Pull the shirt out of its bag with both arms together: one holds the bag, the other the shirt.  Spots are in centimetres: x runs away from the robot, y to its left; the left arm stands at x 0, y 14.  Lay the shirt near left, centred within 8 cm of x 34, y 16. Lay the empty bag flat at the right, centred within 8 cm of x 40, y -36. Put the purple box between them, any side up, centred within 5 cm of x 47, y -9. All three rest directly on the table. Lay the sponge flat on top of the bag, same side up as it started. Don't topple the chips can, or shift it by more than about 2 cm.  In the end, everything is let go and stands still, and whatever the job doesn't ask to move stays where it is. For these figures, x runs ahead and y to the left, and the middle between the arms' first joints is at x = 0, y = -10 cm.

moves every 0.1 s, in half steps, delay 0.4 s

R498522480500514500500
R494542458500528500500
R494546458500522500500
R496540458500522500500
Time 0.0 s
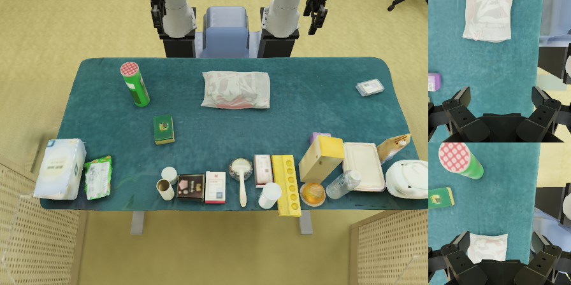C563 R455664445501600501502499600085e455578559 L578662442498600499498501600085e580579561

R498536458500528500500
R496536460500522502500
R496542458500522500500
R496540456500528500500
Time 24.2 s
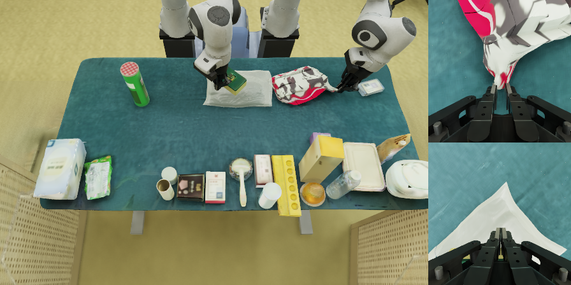C563 R502718424500600500429500570001e463576499 L630732429474597502506500600021e595582486

R556486512502532500540 L472462462496532496540
R564516513500534500540 L468504452498536496540
R560514509500536502538 L474500446496534496540
R560506507500536502528 L478490450494534496532
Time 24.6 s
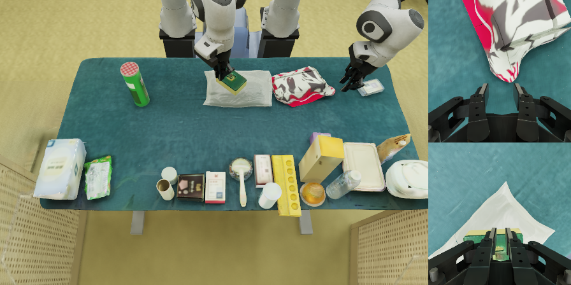C563 R506702424500600500437500577023e464573509 L629718425476597502515502599036e593580491

R562506509500534502519 L476492454496534496523
R560510509500534502510 L472498452496534496514
R558510506500536502500 L474500450496536496505
R560508509500536500500 L474500452494536496500
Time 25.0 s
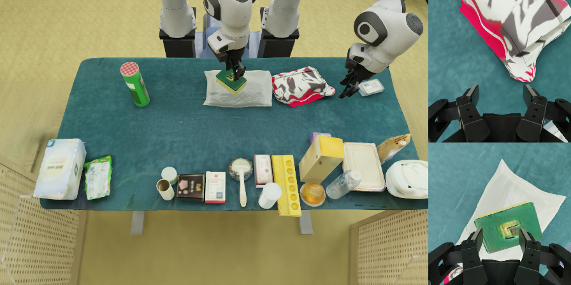C563 R519705427500600500460500592060e466574507 L623718415480598505541504591071e591580489

R560508509498534500500 L476500450494534496500
R550530508498528502500 L474504452496532496500
R542554504500524502500 L476506454496532496500
R524548498500516500500 L484504470498520498500
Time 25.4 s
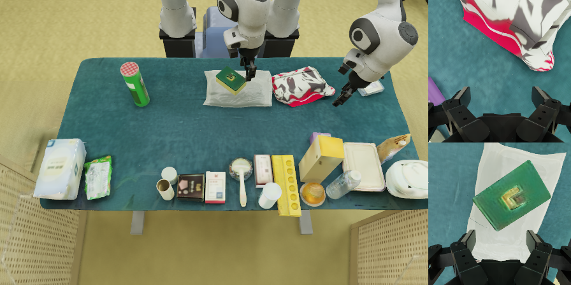C563 R532707430500600501486499599070e469576501 L618717404485599506564505576085e589582485

R510548492 L488502474498516498500
R500552496 L488504474496522496500
R500574500 L480506466496524496500
R500558498 L476510458496528496500
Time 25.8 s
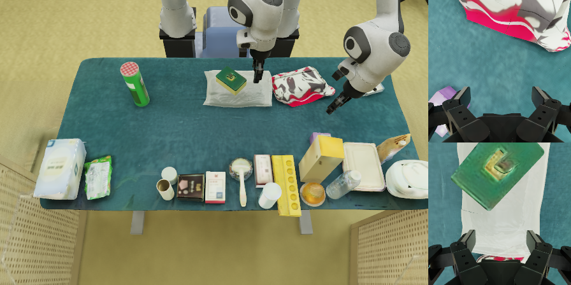C563 R541715432501600501504499600070e472579494 L613718395489599506579505561085e588585481

R500530494 L476510452496534496500
R502510496 L474512446494536496500
R502510498 L472514448494534496500
R478508496 L476514450494534496500
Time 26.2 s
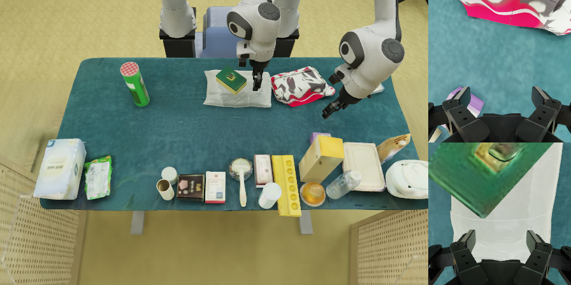C563 R540727432501600501504499600070e475584486 L609719387493600505591504542085e587588476

R454504494 L476512450496536496500
R434502493 L474512448496534496500
R430500493 L472512448496534496500
R432500493 L484508470496520498500
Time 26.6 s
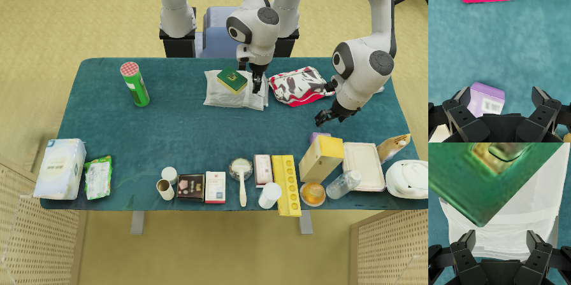C563 R540729431500600500504500600070e475585485 L604722378497600503598503519085e586592471

R432500493 L496502492
R444500494 L504498506
R444500494
R438500493 L496500500
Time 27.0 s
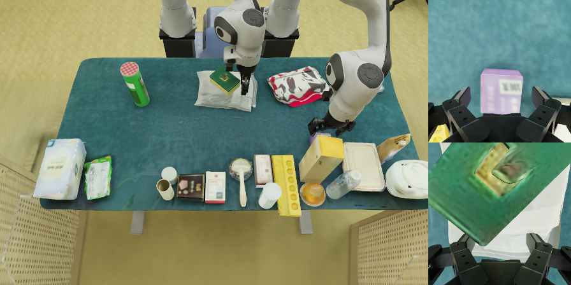C563 R525729430500600500504500600070e471583487 L599724368500600500600500497085e586596467

R440500493
R440500493
R440500495
R442498494
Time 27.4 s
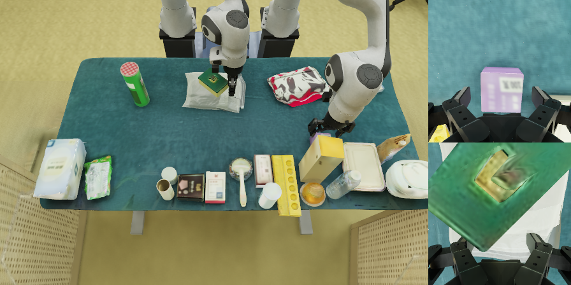C563 R511729428500600500504500600070e466580489 L599724368500600500600500497085e586596466

R442498494
R448500494
R448500496
R466500496
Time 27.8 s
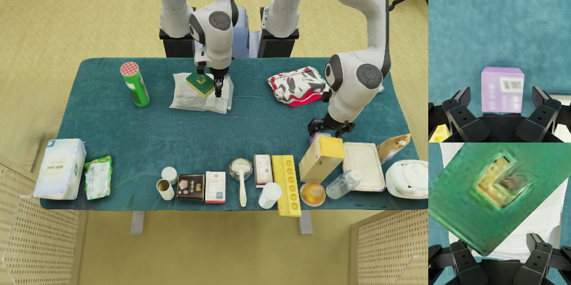C563 R499729427500600500504500600070e463579491 L599724368500600500600500498085e586596466

R478500498
R478500498
R472500498
R476500498
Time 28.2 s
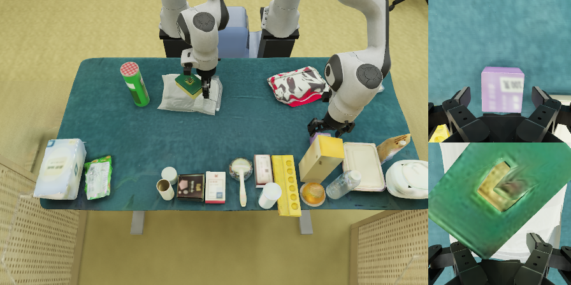C563 R490729426500600500504500600070e460578492 L599724368500600500600500497085e586596466

R484500498
R486500498 Le512500502
R486500498 Le512500502
R484500500
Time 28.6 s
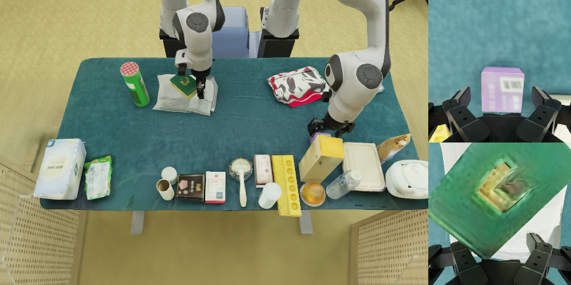C563 R485729425500600500504500600070e459578492 L599724368500600500600500497085e586596466

R486500500
R492500500
hold
hold
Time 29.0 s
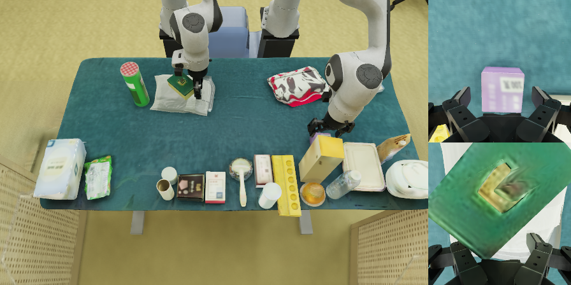C563 R483729425500600500504500600070e458578493 L600724368500600500600500498085e587596466

hold
hold
hold
hold
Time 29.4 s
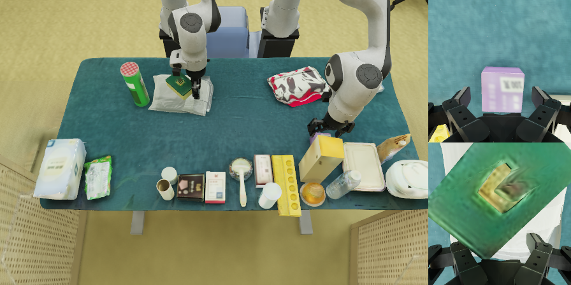C563 R482729425500600500504500600070e458578493 L599724368500600500600500497085e587596466

R502486498 L502526502500504500500
R506472498 L504552502500508500500
R506446502 L502558498
R504432504 L502540496
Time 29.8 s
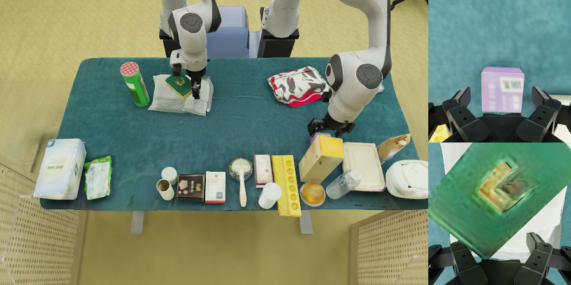C563 R482729425500600500504500600070e458577494 L599724368500600500600500497085e587597466

R500436502 L500516494
R496440504 L500510496
R492440508 L500512498
R492440508 L500508498
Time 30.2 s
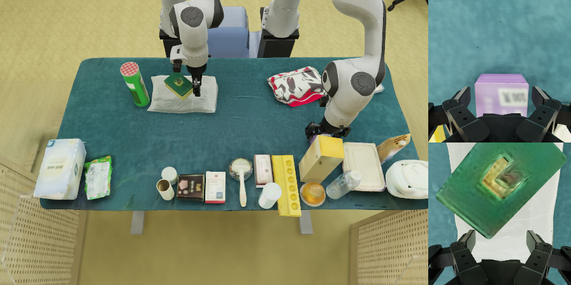C563 R483719424500600499504501600070e459575501 L600734369500600500600500494085e588601463

R474454520 L500502498500500498460
R460472528 L500502498500500498460
R452478530 L500500498500500500460e510502500
R476484518 L502500498500500500460e512502500
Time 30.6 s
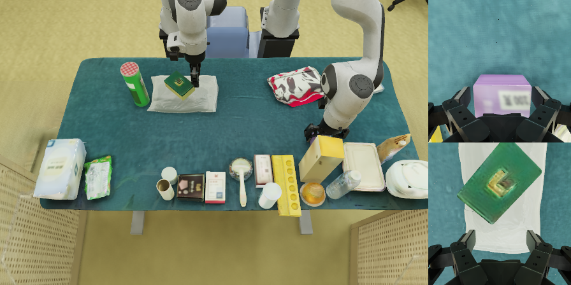C563 R481706425500600499504501600070e460572515 L600735369500600500600500494085e588602462

R484490514 L502502498500500500460
R480494514 L500502498500500500460
R472490516 L498502498500500500460
R478490514
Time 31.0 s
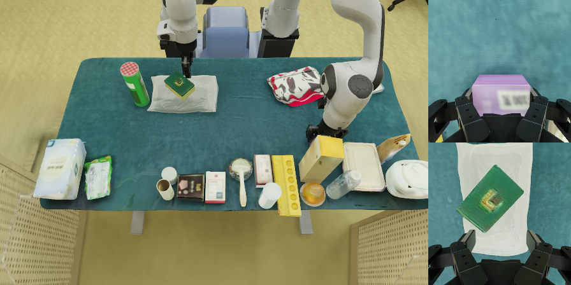C563 R474700430500600499504501600070e460571526 L600735369500600500600500494064e589602462

R486496510
R488496510
R486496508
R486494508
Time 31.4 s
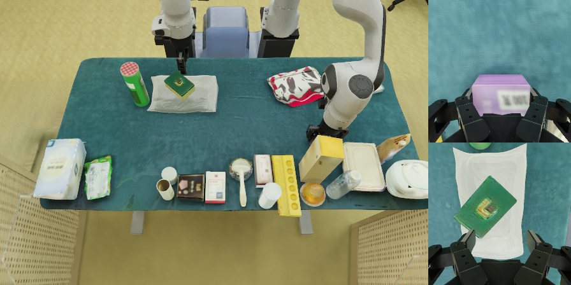C563 R470699433500600500504500600070e460571530 L600735369500600500600500494064e589602462

R486496508
R490496508
R494498504
hold
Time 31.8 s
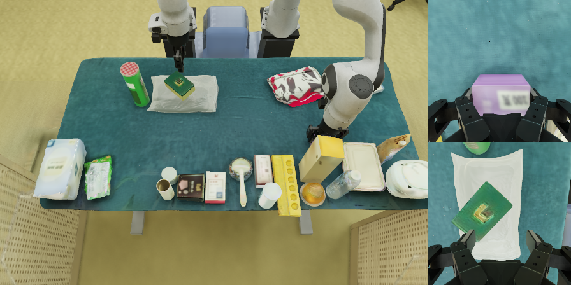C563 R468698434500600500504500600070e460571533 L600735369500600500600500494063e589602462

hold
hold
L486464512
L470426524
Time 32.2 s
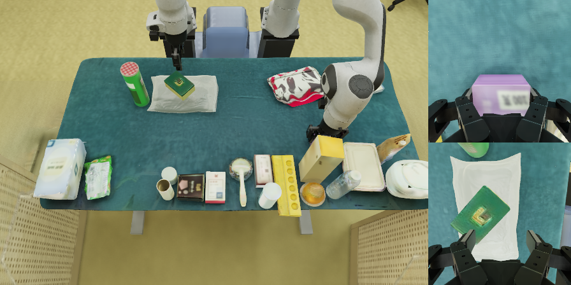C563 R466698435500600500504500600070e460571535 L600735369500600500600500494063e589600463

L450432538
L440470541
L438510537
L440504533
L444488534
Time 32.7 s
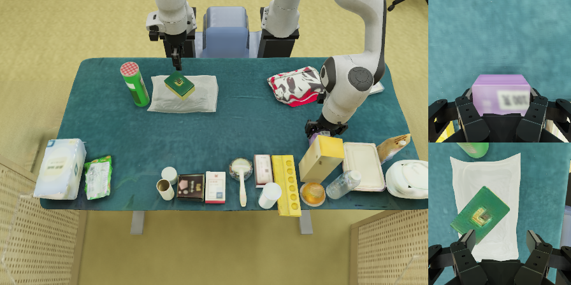C563 R466698435500600500504500600070e460571535 L594724372500600500600500494063e587596467

L442492536
L466500520
L466498520
L460494526
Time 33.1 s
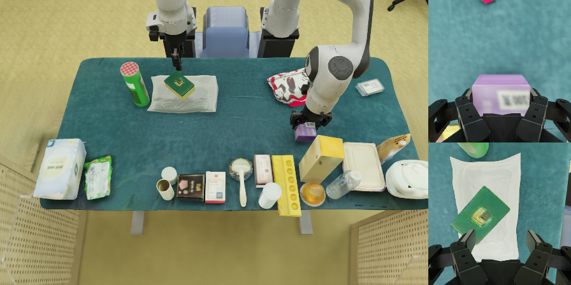C563 R466698435500600500504500600070e460571535 L581725380500600500600500494063e582591471

L436496537
L460498522
L470498518
L462496524
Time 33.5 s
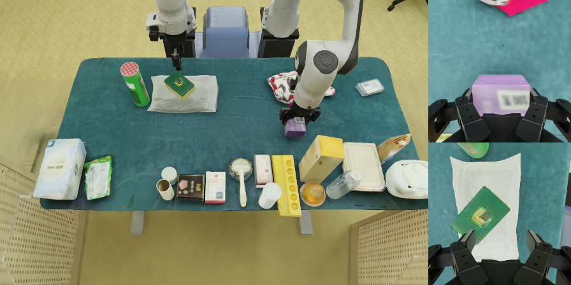C563 R466698435500600500504500600070e460571534 L572726385500600500600500494063e579589474

L434496537
L458496524
L472496520
L464498524
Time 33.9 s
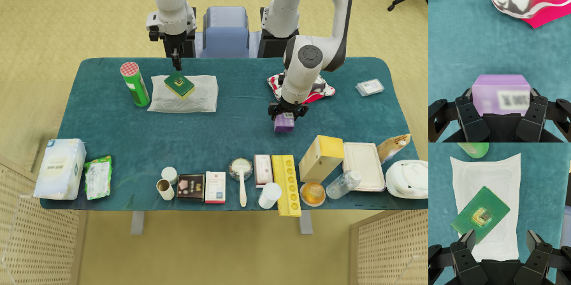C563 R466698435500600500504500600070e460571534 L562726390500600500600500494063e576587476

L434498535
L456496522
L472496518
L464498524
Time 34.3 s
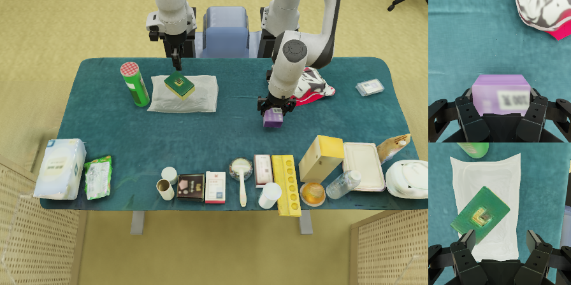C563 R466698435500600500504500600070e460571534 L549726396500600500600500494063e572586479

L434498537
L456496524
L472496518
L466498522
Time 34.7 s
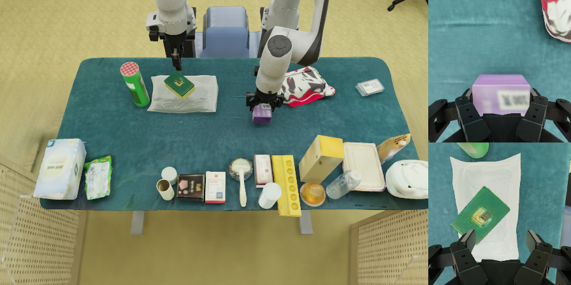C563 R466698435500600500504500600070e460571534 L539727401500600500600500494063e569585481

L440498533
L456496524
L486508510
L494520506
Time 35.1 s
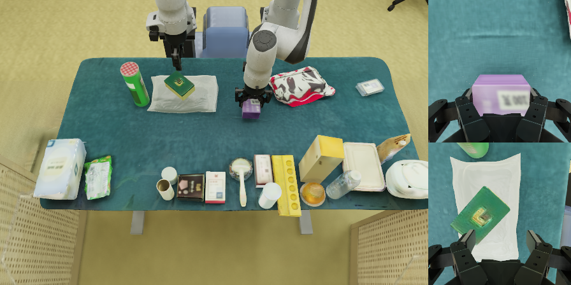C563 R466698435500600500504500600070e460571534 L529727406500600500600500494063e566584482

L482526510
L480520508
L490510504
L496508502
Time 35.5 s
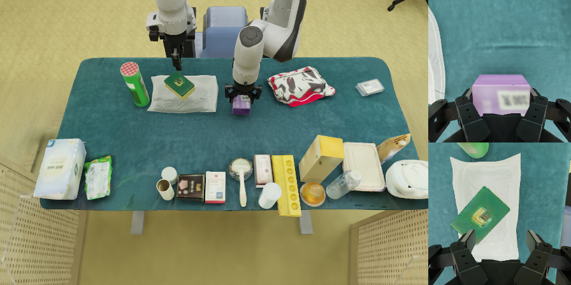C563 R466698435500600500504500600070e460571534 L525729409500600500600500495063e564585482

L494508502
L496510500
L500510498
L504512498
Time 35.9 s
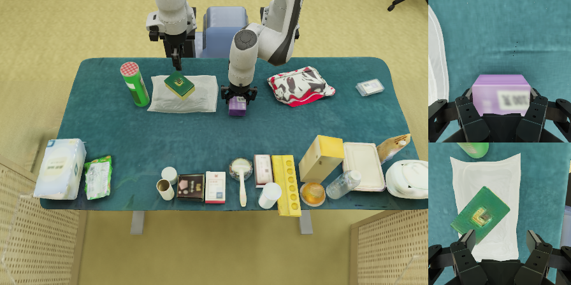C563 R466698435500600500504500600070e460571534 L522732411500600500600500494063e562587480

L502508498
hold
hold
hold
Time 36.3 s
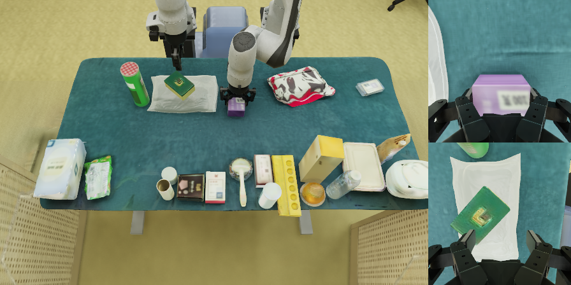C563 R466698435500600500504500600070e460571534 L521735411500600500600500494063e561588479

hold
L500500498500500500522
L500500498500500500522
L500496498500500500522
L500492500500500500515
L502456502500500500506
